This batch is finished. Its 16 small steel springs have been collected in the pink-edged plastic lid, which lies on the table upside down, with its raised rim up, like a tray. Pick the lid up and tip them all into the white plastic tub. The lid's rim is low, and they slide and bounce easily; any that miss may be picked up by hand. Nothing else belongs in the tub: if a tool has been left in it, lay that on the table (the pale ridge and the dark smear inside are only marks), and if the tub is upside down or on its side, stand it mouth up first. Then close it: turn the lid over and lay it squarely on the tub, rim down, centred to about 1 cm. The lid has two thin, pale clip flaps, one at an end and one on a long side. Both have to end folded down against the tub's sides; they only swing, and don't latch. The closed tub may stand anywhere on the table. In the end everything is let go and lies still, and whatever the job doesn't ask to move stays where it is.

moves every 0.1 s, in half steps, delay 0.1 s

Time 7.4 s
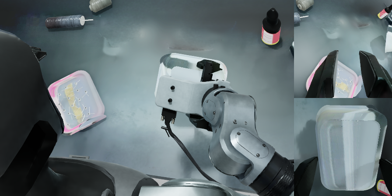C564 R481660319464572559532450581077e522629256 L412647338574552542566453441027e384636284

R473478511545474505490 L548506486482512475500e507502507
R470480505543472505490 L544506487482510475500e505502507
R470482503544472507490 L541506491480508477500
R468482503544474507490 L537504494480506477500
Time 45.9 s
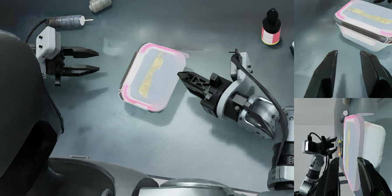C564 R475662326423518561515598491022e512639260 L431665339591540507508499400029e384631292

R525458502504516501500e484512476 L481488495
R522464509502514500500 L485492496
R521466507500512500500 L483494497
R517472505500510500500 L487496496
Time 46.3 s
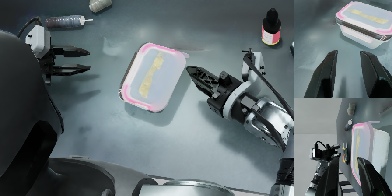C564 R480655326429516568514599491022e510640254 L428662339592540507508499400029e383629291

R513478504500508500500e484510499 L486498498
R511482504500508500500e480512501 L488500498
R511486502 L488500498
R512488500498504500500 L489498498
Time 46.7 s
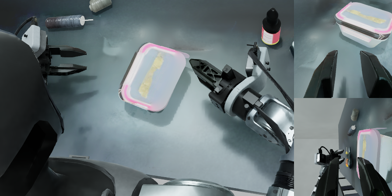C564 R482651327432516572513599491022e508641254 L426662339592539507508499400029e382629291

R508488501498504500500 L489500498
R507484503500506502500 L490500500
R506490499 L494500499
R505494495 L494502499
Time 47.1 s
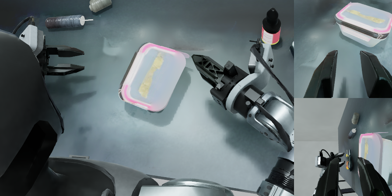C564 R483649328434516574514599491022e504644257 L425661339592539506508499400029e382629291

R501496496 L496500499
R497496496 L496500499
R495496497499498506500e505498495 L496502499
R493496497499498506500e507498493
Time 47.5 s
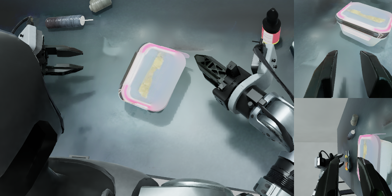C564 R484649327435517574515598490022e502644258 L425661339592539507508499400029e382628291

R494494499
R496492501
R498492498
R500492498
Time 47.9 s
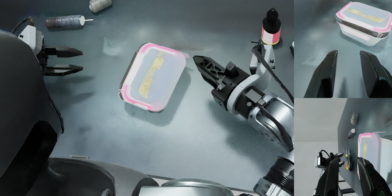C564 R483650327435517574514598490022e502644258 L425661339592539507508499400029e382628291

R498490500e507498493
R500490500e507496493
R498490500
R496488501
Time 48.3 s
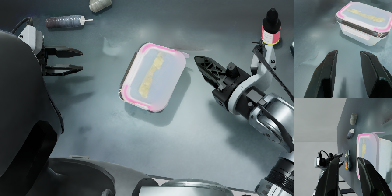C564 R483650327435518574514598489022e503644257 L425661339592539507508499400029e382628291

R498488500
R500490500
R500490500e505498495
R500492500e507498493
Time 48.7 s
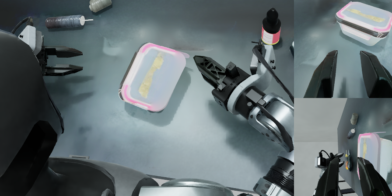C564 R483650327435517574514598490022e502644258 L425661339592539507508499400029e382628291

R498490500e507498493
R498490500
R498490498
R498490498
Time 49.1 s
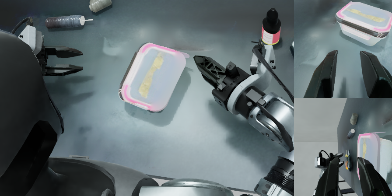C564 R483650327435517574514598489022e502644258 L425661339592539507508499400029e382628291

R500490498
R500490500e505498495
R500490500e507498495
R498492500e507498493
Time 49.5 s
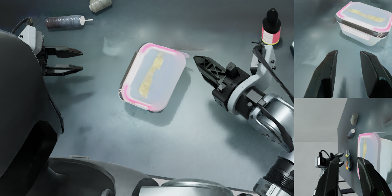C564 R483650327435517574514598490022e502644258 L425661339592539507508499400029e382628291

R498492500e507498493
R498492500e507498493
R498490500
R498490498
R498492498
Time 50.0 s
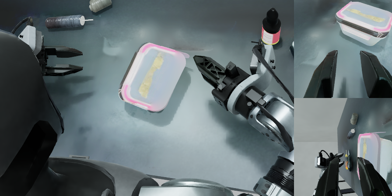C564 R483650327435517574514598490022e502644258 L425661339592539507508499400029e382628291

R500492498
R500492498
R500492500
R498490500
R498490500e507498493
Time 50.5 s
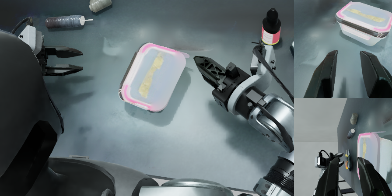C564 R483650327435517574514598489022e502644258 L425661339592539507508499400029e382628291

R498488500e507496493
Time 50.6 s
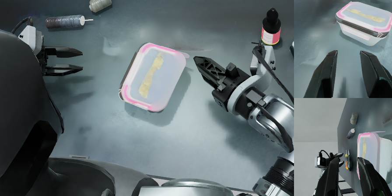C564 R483650327435517574514598489022e502644258 L425661339592539507508499400029e382628291

done
